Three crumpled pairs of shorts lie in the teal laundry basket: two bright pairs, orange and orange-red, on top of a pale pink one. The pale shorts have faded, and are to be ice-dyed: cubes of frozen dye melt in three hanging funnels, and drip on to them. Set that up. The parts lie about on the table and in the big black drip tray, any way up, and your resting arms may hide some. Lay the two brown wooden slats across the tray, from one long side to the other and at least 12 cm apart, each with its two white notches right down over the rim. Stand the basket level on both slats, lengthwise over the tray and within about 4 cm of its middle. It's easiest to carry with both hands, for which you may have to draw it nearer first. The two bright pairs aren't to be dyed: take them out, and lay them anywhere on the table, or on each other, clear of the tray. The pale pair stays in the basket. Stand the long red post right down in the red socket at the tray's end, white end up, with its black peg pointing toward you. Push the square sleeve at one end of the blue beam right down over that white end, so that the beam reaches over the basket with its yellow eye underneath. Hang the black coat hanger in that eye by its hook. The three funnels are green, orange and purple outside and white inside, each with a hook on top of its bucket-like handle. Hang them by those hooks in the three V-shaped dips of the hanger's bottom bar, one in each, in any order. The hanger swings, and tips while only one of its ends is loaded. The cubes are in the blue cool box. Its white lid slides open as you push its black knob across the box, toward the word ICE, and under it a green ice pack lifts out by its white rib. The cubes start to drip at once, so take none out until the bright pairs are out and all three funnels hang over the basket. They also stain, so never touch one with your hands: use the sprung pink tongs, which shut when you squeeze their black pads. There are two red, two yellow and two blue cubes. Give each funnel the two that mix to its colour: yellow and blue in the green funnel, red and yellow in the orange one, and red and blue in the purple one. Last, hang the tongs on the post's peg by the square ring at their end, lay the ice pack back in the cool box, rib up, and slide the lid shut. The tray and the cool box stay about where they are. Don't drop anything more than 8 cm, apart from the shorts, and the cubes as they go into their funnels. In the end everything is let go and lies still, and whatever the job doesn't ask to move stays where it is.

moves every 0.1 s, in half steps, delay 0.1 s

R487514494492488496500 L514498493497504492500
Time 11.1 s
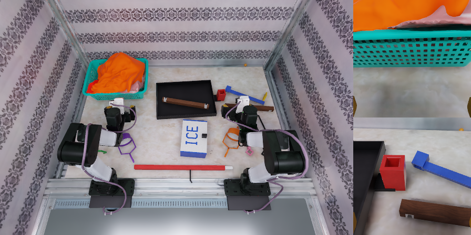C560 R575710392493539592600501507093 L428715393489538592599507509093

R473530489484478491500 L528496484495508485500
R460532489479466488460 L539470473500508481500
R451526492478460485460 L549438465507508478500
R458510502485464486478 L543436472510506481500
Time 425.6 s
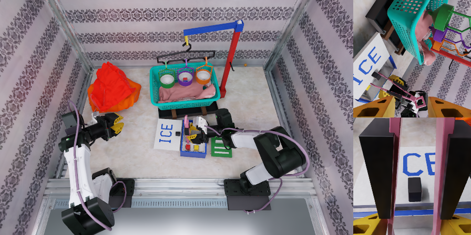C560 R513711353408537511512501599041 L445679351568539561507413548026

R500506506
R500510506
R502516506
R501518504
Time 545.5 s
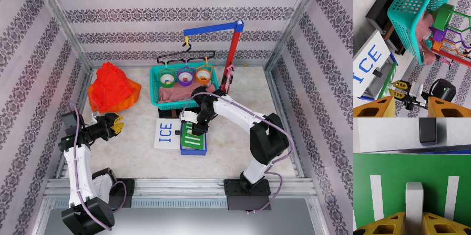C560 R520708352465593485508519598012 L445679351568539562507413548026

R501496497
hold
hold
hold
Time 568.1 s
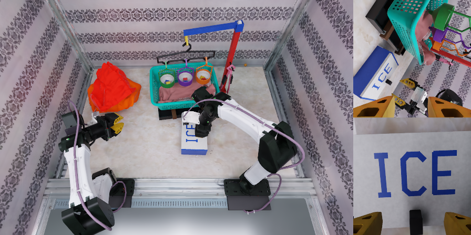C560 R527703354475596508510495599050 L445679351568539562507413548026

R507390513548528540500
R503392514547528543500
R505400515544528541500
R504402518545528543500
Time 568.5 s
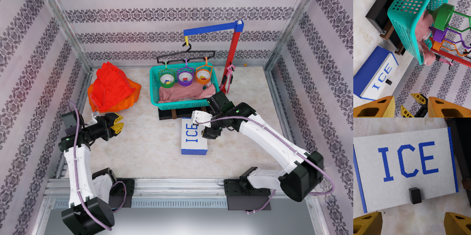C560 R533689349464588529523478595050 L445679351568539562507413548026

R504404522547528543500
R503402527548528545500
R501402534548528545500
R499402539546528545500
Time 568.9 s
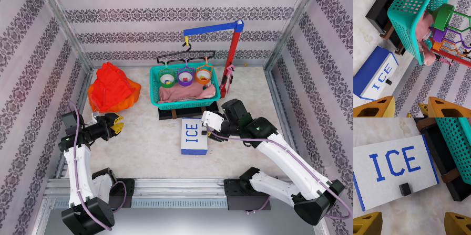C560 R538680347457576548537466587050 L445679351568539562507413548026

R491402548543526542500
R485402554539524539500
R480416552531518534500
R477430544527512529500
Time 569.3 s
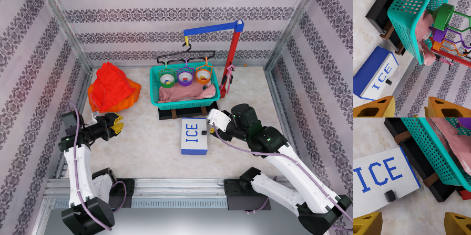C560 R540674349456566561549461578050 L445679351568539562507413548026

R477438538524508525500
R478442533521506522500
R477442531521506522500
R477442531521504522500
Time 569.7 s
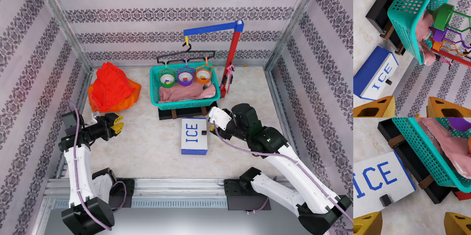C560 R540673350456564563551461576050 L445679351568539562507413548026

R478444529520504520500
R481450524519502517500
R483458519515500514500
R486464515512500511500
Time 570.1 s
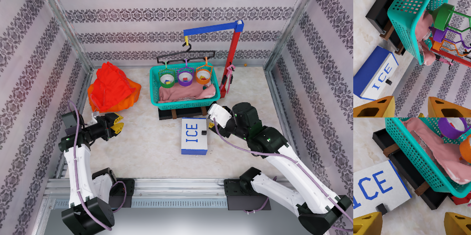C560 R539670352454560566555461574050 L445679351568539562507413548026

R491472512509500507500
R494480506506498504500
R497486503
R496492501
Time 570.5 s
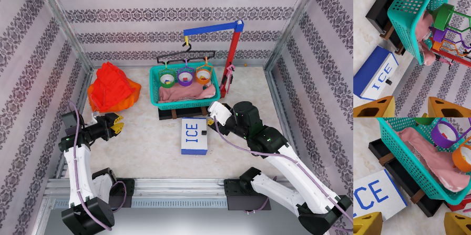C560 R538667353452555569557460572050 L445679351568539562507413548026

R497498499
hold
R497504499
R499504498
R499504498
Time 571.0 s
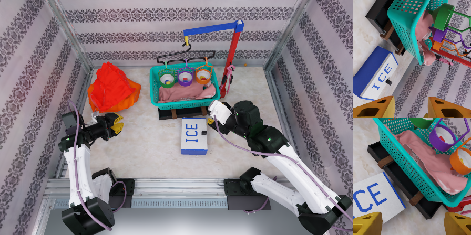C560 R538666354452554569557460572050 L445679351568539562507413548026

hold
hold
hold
hold
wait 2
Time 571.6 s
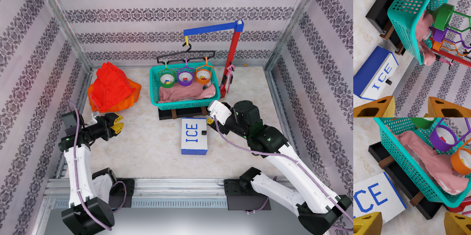C560 R538666354451554569557460572050 L445679351568539562507413548026

hold
hold
hold
hold
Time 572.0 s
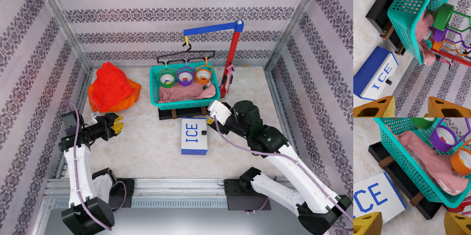C560 R538666354451554569556460572050 L445679351568539562507413548026

hold
hold
hold
hold
